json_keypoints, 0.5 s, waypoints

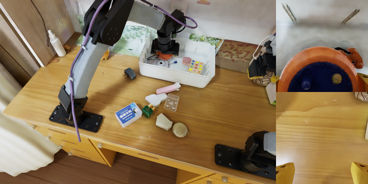R 256 -320 151, 21 2 -98, 8 -100 0, 64. L 441 33 23, 40 -10 -91, 3 -99 12, 78. Camera -198 20 560, 56 13 -82, 25 -97 1
{"right": {"points": [231.1, -322.9, 268.2, 252.7, -278.3, 151.0, 259.7, -362.4, 150.7]}, "left": {"points": [392.4, 45.5, 132.0, 442.2, -15.5, 29.0, 439.7, 82.1, 17.0]}}

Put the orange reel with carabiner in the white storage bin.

{"right": {"points": [231.2, -322.7, 268.1, 252.7, -277.6, 150.9, 259.7, -362.6, 150.5]}, "left": {"points": [388.9, 49.1, 178.7, 436.0, -19.9, 75.7, 437.0, 92.3, 62.9]}}
